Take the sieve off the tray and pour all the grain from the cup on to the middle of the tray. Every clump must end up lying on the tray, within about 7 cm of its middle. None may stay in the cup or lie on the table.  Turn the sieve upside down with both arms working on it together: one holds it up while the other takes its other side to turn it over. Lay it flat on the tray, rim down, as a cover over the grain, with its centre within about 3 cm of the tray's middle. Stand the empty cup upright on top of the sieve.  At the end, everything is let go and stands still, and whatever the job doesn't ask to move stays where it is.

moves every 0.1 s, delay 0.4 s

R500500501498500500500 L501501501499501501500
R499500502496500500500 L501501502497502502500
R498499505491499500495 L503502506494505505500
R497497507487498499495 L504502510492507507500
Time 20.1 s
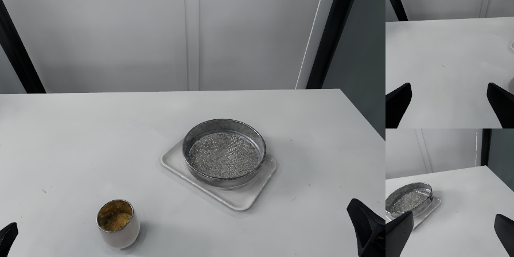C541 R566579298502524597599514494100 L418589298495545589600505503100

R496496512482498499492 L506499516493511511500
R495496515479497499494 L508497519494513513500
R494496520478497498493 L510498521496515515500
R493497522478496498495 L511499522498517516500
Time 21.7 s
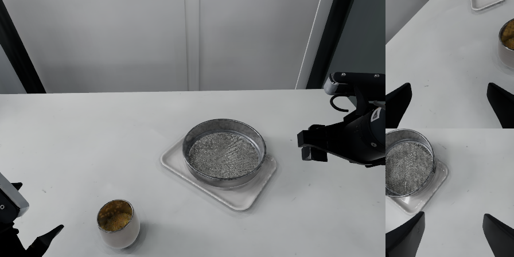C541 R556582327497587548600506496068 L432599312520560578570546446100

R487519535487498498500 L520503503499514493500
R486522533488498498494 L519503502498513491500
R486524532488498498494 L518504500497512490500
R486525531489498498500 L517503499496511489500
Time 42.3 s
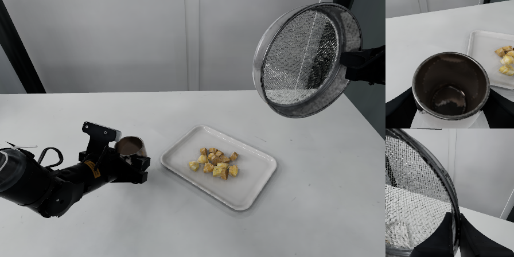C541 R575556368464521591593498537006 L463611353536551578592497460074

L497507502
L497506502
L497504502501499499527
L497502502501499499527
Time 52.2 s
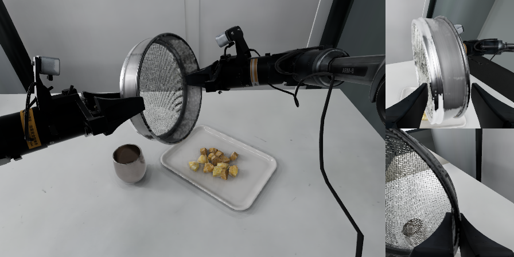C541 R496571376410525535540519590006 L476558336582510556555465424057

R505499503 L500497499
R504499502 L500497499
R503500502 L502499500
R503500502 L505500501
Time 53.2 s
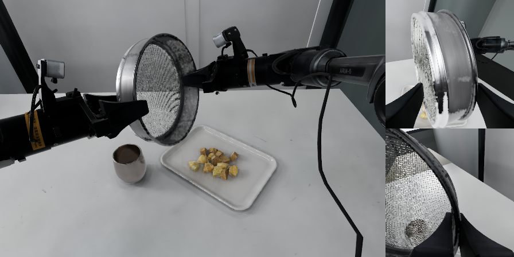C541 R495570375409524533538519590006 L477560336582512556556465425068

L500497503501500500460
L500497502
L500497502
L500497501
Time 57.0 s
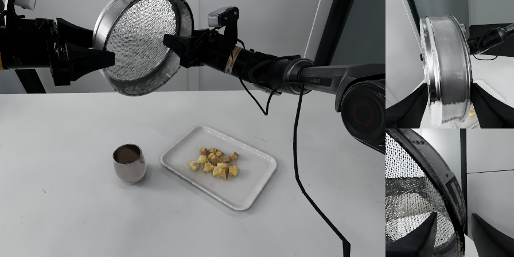C541 R490551385415481549549507587040 L465542350586523546542520411055

R541497480498506497500 L505517503512497505490
R541498478498507495500 L509523502512496504490
R542499478498508494500 L511526502512495504490
R542499478498509494500 L514529501512494505490
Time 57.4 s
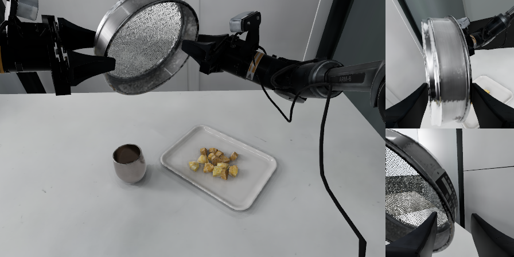C541 R501551381417483554553508584040 L465544350586523545537533413055

R542500478498510494500 L516531501512493506490
R542502479497510494500 L518534500511492507490
R529502486498507495500 L511524502507493506490
R529502486498507495500 L509523502506494507490
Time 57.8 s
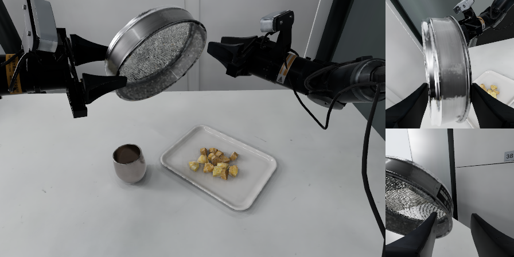C541 R514550374422488561560508579040 L470552349585520549536547419055

R533503484498509495500 L511525501507495509490
R540503480498511495500 L514530500508495511490
R529502486499508496500 L510523499505496508490
R529502486499508495500 L508521499505496509490
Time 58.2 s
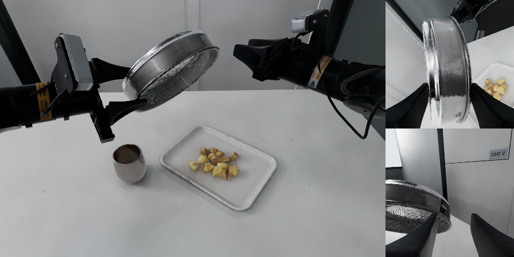C541 R525550369427493568568507573040 L475561348581520555536558427054

R533503483499509495500 L510521499506497510490
R540504480499512494500 L512525499507496513490
R529503485499509495500 L508519499504497510490
R529503485499509495500 L509521498504498512490
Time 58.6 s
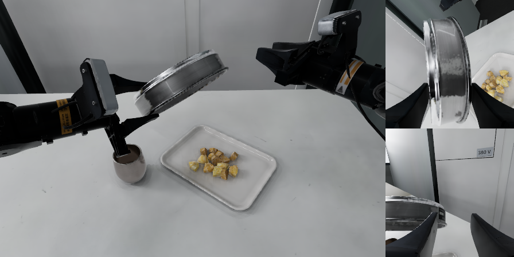C541 R535550364434496575575506566040 L480568347578522559531568433054

R533504483499510495500 L513524497506499514490
R529504485499509496500 L511523498505499513490
R523504488499507496500 L512525497506499516490
R518503489499506496500 L514527497506499518490
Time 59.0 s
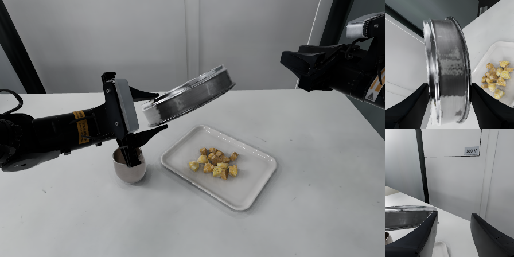C541 R546549359442500582582503558040 L483573347574526562524576440054

R512503492499504497500 L517530497507501521490
R506503494499502498500 L518530498508502523490
R503504496 L517525500507503521490
R502504497 L516520500506503518490
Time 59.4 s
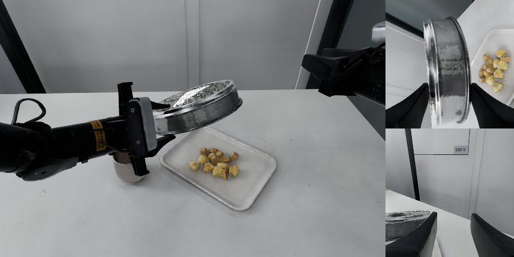C541 R554549355450502586586500550040 L488581346569533565510584447054

R502503497 L513515500505502515490
R502503497 L508509500503501510490
R502502498 L507507501502501508490
R501502499 L507506501502502507490
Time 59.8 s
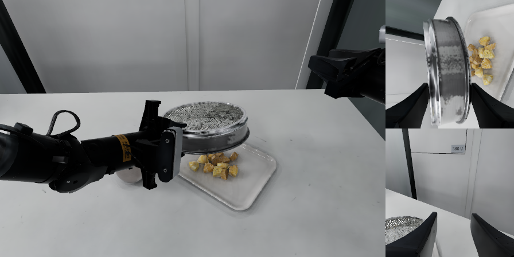C541 R555550354451502587587499549040 L493590345562544565486588454054

L508506500502502507490
L507506499502502506490
L507505499502502506490
L507505500501502505490
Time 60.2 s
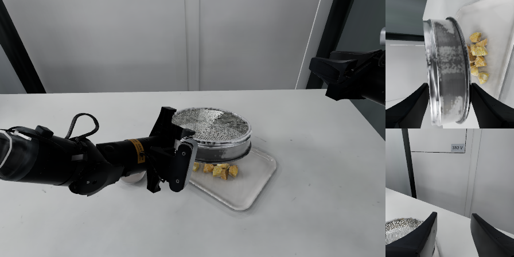C541 R556550354451503587587499549040 L496593345558548565476587458054

L507505500501502505490
L505503500501501504490
L503501500
L502499500
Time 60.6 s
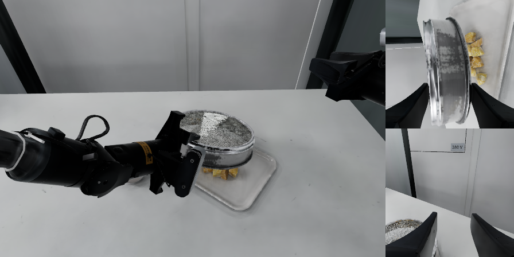C541 R556550354451503587587499549040 L498596345557551565468586460054

L502498500
L502498499
L502499499
hold
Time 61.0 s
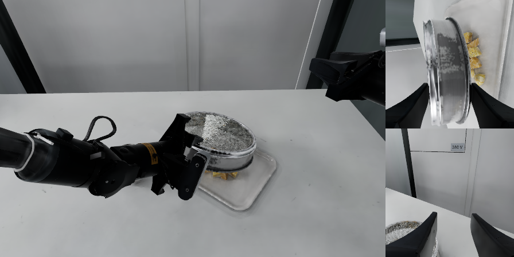C541 R556550354451503587587499549040 L498597345555552565465585462054

hold
hold
hold
L502502500
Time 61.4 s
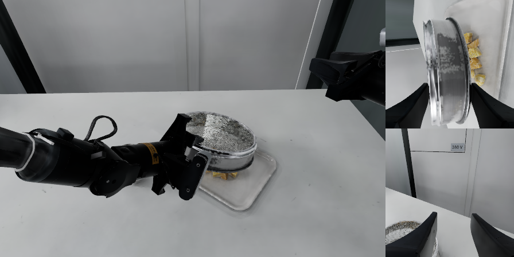C541 R556550354451503587587499549040 L499597345555552565465585462054

L505505499501501499490
L508512497501501498490
L509517497502501497490
L508521497503500497514
L504522497502500498506
L501517497
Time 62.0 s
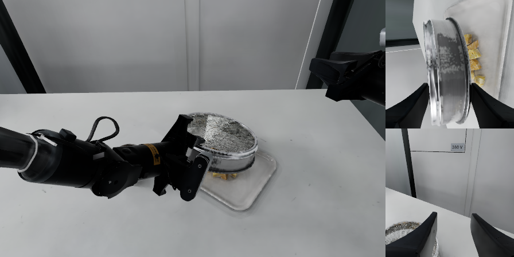C541 R556550354451503587587499549040 L500598344556552565465585462054

L498519496
L496520496
L496521495
L496518495
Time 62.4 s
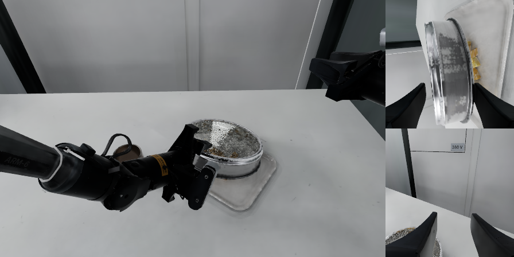C541 R556550354451503587587499549040 L503603344558547566468588465060

L495517495
L495517495
L495518495
L495517495
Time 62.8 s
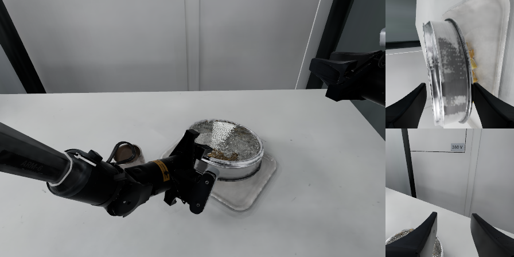C541 R556550354451503587587499549040 L504606344558547566469588465060

L496515495
L496513495
L496511496
L496510496
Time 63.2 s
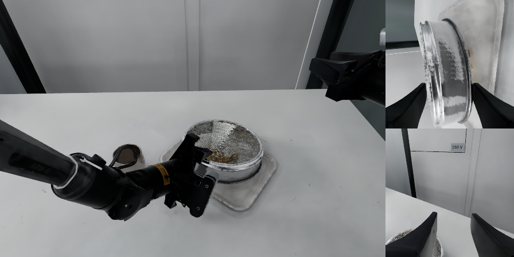C541 R556550354451503587587499549040 L503608344559547566469589466060

L496510496
L495510496
L496509496
L496508496
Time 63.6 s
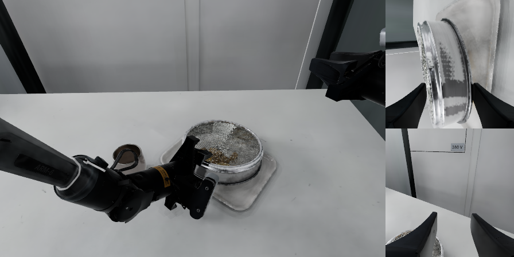C541 R556550354451503587587499549040 L503609344558547566469588465060

L497505497
L498503498
hold
hold
hold
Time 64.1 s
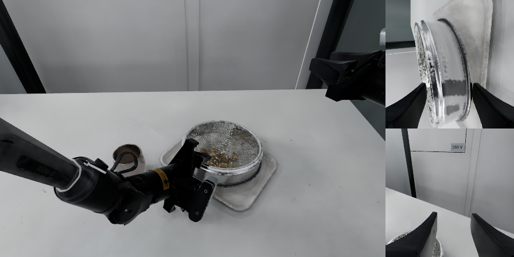C541 R556550354451503587587499549040 L503611343558548566468588464060

L501499501499500501505
L501499502497500502505
L503499503494500505509
L505497505492500506506
L507494507491500508511
